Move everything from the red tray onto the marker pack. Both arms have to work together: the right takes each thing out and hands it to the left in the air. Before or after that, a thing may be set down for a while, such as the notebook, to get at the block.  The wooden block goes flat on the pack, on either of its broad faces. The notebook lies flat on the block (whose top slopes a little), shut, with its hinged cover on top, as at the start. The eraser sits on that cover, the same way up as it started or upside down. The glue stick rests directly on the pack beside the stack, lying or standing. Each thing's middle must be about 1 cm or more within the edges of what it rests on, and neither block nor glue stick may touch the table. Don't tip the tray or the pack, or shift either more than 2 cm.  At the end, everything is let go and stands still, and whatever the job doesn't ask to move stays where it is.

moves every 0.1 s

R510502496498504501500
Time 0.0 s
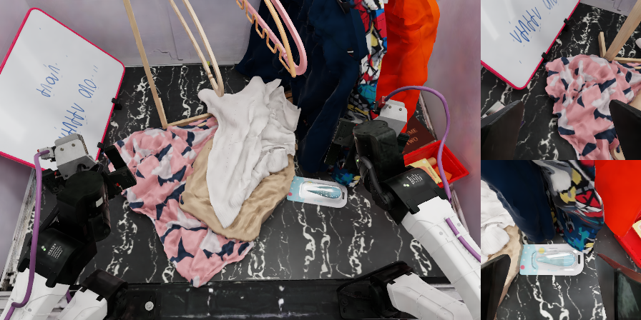C560 R567688366508555583597515481091 L430677352471527592594488533092

R520504492497507502500
R533506487495512503500
R542507484493516504500
R531505486495513504500
R531508486493513504500
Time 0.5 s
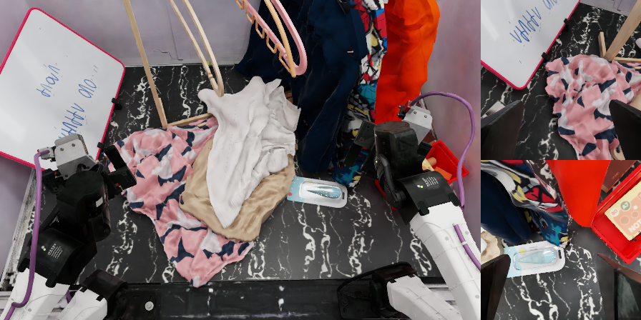C560 R579690362519560578593515466091 L430677352471527592594488533092

R532508486492514504500
R528505489494512504500
R533504489493515504470
R532504490492515504470
R526501494494512504477
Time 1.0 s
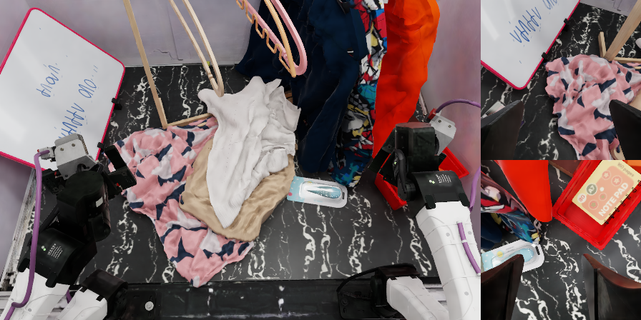C560 R592694357530569566584514448062 L430677352471527592594488533092

R531501496493515504500
R532501497493515505500
R537503500492518507500
R541507502492520507500
R535511507492519508500
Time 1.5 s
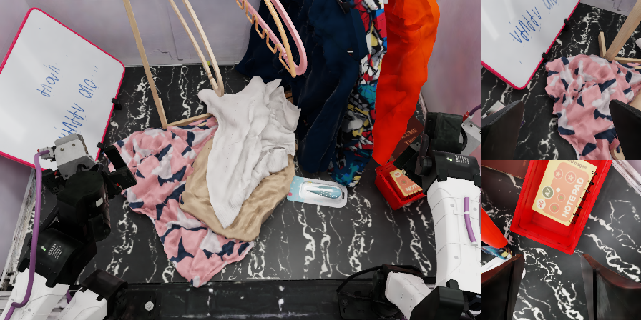C560 R606699356539579548569510428061 L430677352471527592594488533092

R530515512492519508500
R524518519493519509500
R519520523493520508500
R514522525494519507500
R511522526495518505500
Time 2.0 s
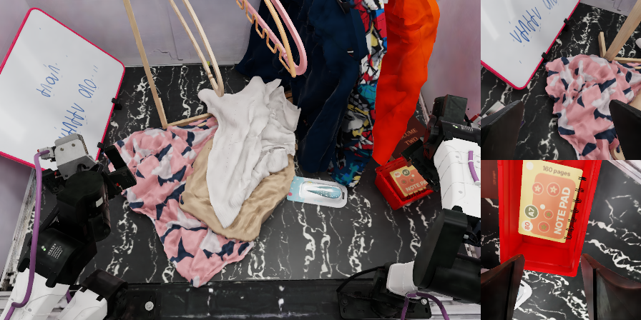C560 R613711362537589528552505414061 L430677352471527592594488533092

R509512518498514502500
R508511516500512500500
R508509515502510498500
R508509517502508498500
R508511516502506497500
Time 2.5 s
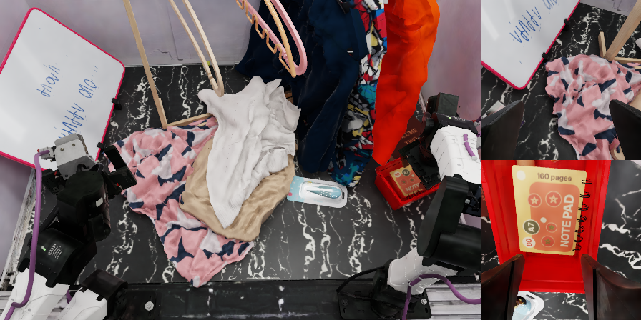C560 R614719366535592519541503409061 L430677352471527592594488533092

R507509514502504497500
R507507513503503496500
R506507510502503496500
R505506507501503496500
R505507503501502497500
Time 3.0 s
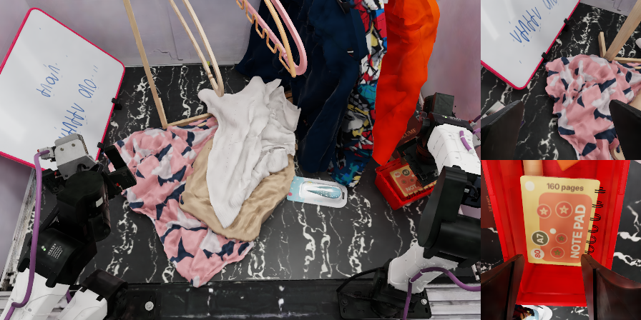C560 R614722369536591520539505408061 L430677352471527592594488533092

R505508502500502497500
R505510501500502497500
R505510501500502497500
R505507501500502497500
R505504501500502497500
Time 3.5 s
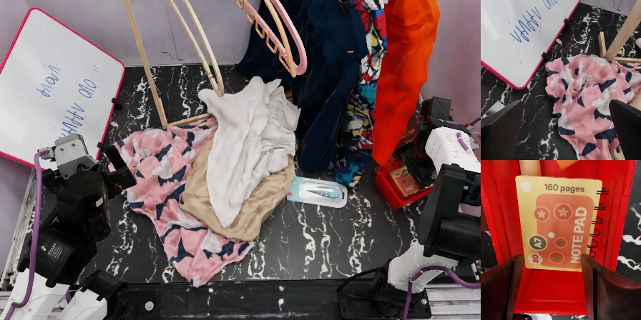C560 R614725369536591520539505408061 L430677352471527592594488533092

R505501502500502497500
R505501501500502497500
R505501501500502497500
R504501501500501497500
R503501500
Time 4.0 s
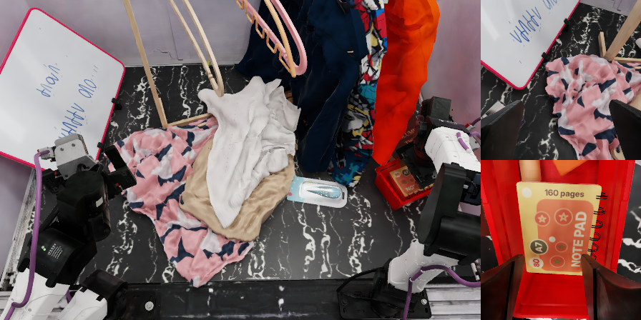C560 R615725370538590520538505408061 L430677352471527592594488533092

hold
hold
hold
hold
hold
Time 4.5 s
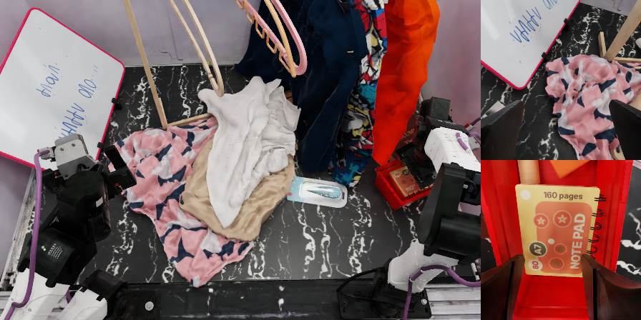C560 R616725369539590520538504408061 L430677352471527592594488533092

R501501499499500500521
R503501499498500500521
R503501499499500500516
R502500499
R502498500
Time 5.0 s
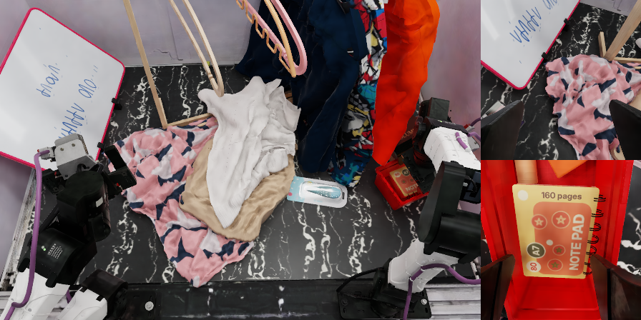C560 R616726369539590519538503408081 L430677352471527592594488533092

R502498500
R502499500499500501500
R502501500
R501503500498500501500
R501504500
R501504501498500501500
R501504501498500501500
R501502502
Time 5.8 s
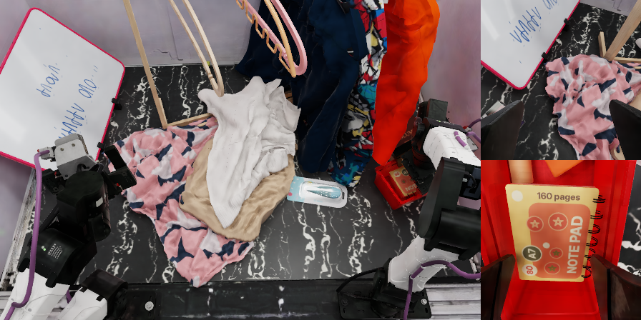C560 R616728369538591517538501407081 L430677352471527592594488533092

R501500502
R501500502
R501500502
hold
R501500502
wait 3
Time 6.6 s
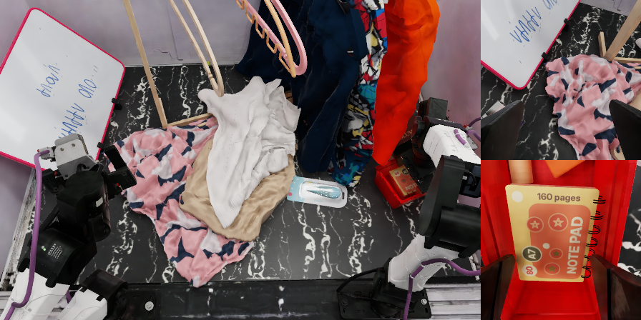C560 R616728369538591516538500407081 L430677352471527592594488533092

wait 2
R500502500499500501495
R500503500499500501495
R500503501
R499499501
R499498501
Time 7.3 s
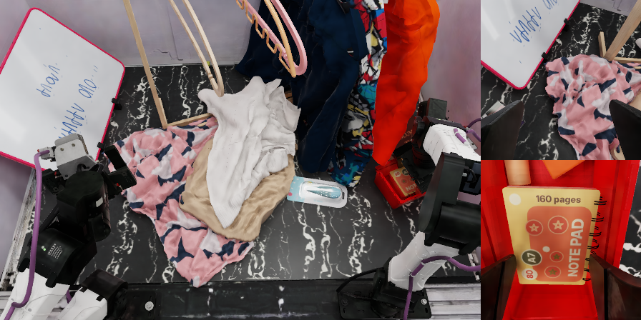C560 R616729369537592514538499407076 L430677352471527592594488533092

R499498501
R499498501
R499498501
R499498501
R499498501
R499498501
R499498501
R499498501
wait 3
R499499500500499500489
R499499500500499500489
R500499500500499500491
R500499500500499500491
R500499500500499500491
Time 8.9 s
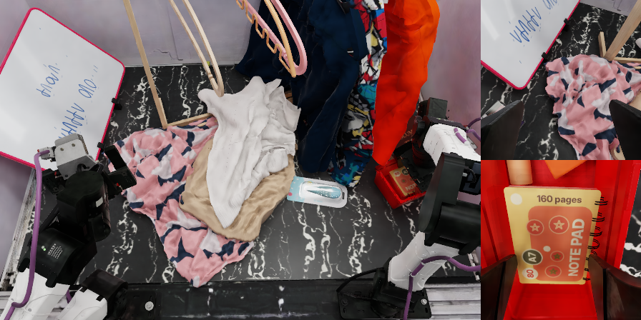C560 R616729369537592515538500408075 L430677352471527592594488533092

R500490500503500499490
R500480500506500498490
R500468499510500496490
R501457499513500495490
R502456490513501494490
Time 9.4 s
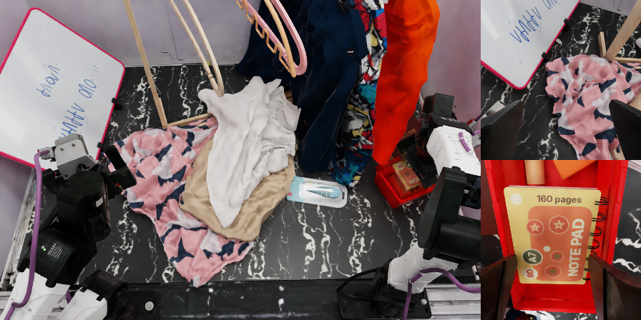C560 R616719371539589525539508408075 L430677352471527592594488533092

R502460481511502494490
R503473467507503494490
R504485455503505495490
R505497460499504496490
R506506458496505497490
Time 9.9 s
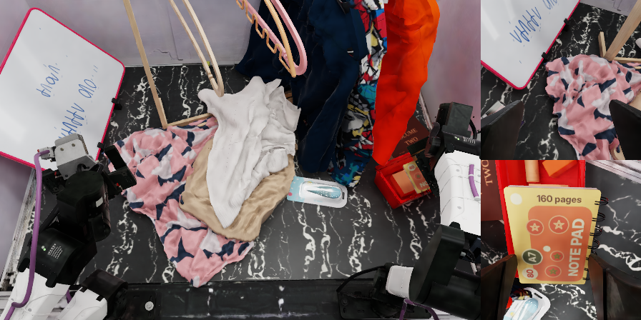C560 R616707361544583534537518409075 L430677352471527592594488533092

R507512457495505498490
R507516453494506498490
R505520451494507499490
R503523455495506501490
R502526460495505502490
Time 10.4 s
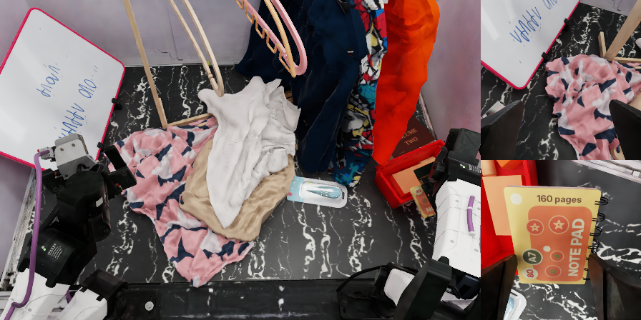C560 R617711345547584528530514406075 L430677352471527592594488533092

R499533463494505504490
R496537468495504506490
R495536474496503506490
R496537481495503507490
R497533490496502507490
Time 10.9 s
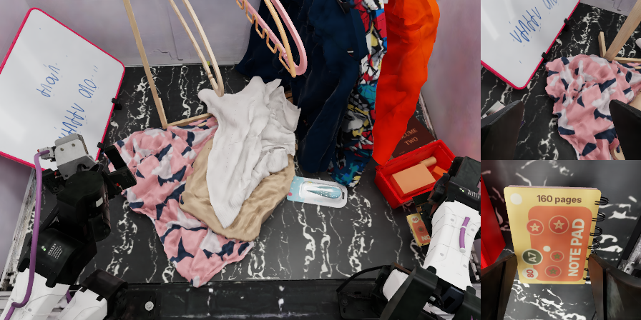C560 R616722333541589518523509403075 L430677352471527592594488533092

R498531495497501506490
R499525497498501505490
R500522499497501504490
R501520501496501504490
R501521500495501504490
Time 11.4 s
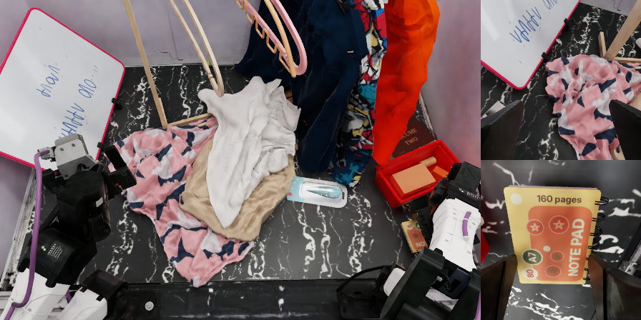C560 R615729331535593513522505403075 L430677352471527592594488533092

R501519499496501503490
R501516500497501503490
R502516500496501503490
R501517499495501503490
R501515499496501503490
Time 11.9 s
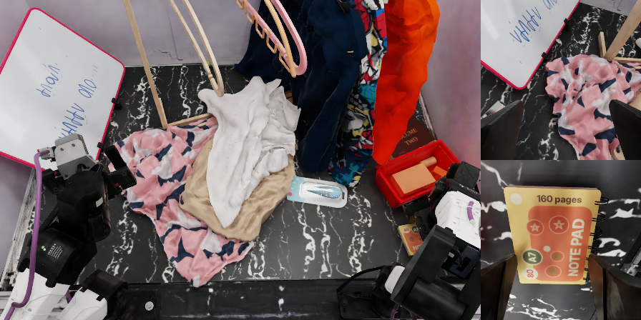C560 R614734331530595507522500402075 L430677352471527592594488533092

R502511501497501502490
R503508501
R503506501
R504504503
R504503503
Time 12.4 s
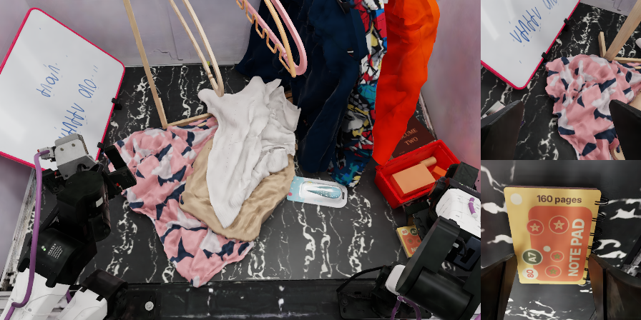C560 R614736330528596504521498402075 L430677352471527592594488533092

R504503503
R503502502
R502502501
hold
hold
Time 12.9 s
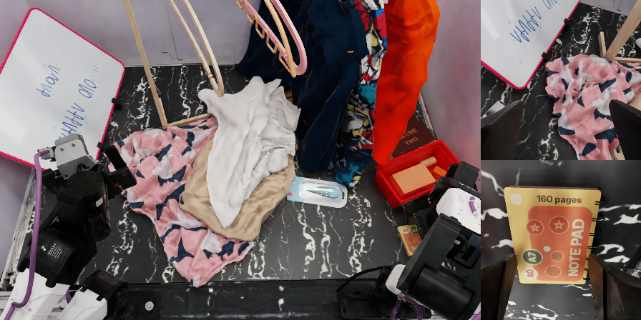C560 R615736331529596505521499402075 L430677352471527592594488533092

hold
R499501498
R499501498
R499501498
R499501498
R499501498
R499501498
R499501498499500500514
R499501498499500500513
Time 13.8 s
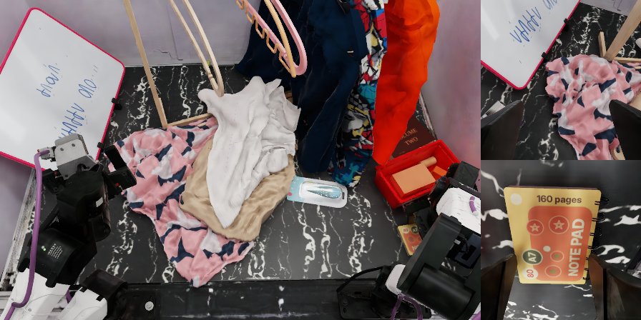C560 R615736331529596505521499402081 L430677352471527592594488533092

R499500498499500500512
R499501498
R499501498
R499501498
R499501498
R501493501503500498500
R503486503506500495500
R505473507511500491500
R506463509513499488500
